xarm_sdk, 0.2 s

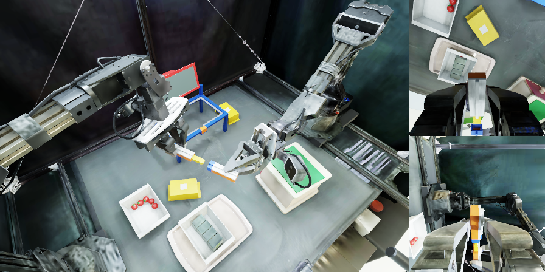R -71 74 263, -8 100 0, 0 0 100, 17. L 45 133 268, -23 -10 -97, 43 -90 0, 19. Camera -246 265 681, 53 -38 -76, -59 -81 0
right.set_servo_cartesian([-70.5, 73.8, 262.8, 89.7, 0.0, -175.2])
right.set_gripper_position(233)
left.set_servo_cartesian([45.4, 133.4, 268.0, -179.7, 14.4, 25.3])
left.set_gripper_position(261)

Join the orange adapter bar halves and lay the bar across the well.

right.set_servo_cartesian([-70.5, 73.8, 262.7, 89.7, 0.0, -175.2])
right.set_gripper_position(1)
left.set_servo_cartesian([37.5, 130.2, 267.8, -179.9, 14.7, 26.2])
left.set_gripper_position(0)
